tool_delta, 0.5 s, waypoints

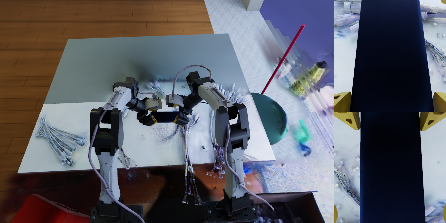R 32 804 540, -60 80 -5, -5 3 100, 93. L -68 818 537, 66 75 -2, 6 -8 -100, 69. Camera 908, -1 82 57, 100 1 0

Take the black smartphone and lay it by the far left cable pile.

R478465435481493530501 L473500459513506494460
